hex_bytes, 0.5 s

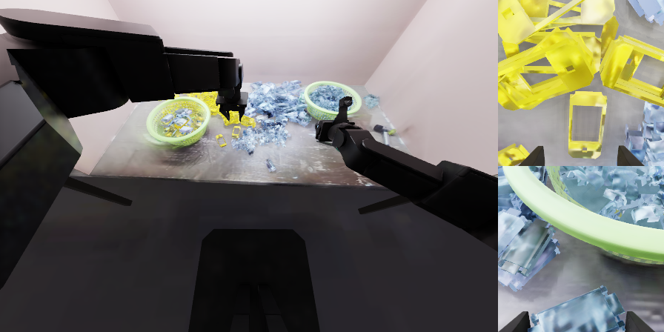R 290 394 401, 0 53 85, 100 0 0, 52. L -57 380 428, -1 100 1, 100 1 -9, 41. Base. Camera 441, 0 87 49, 100 0 0

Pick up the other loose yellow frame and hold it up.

800800800800800800B2B7F182E80E7F17F1800945800800800
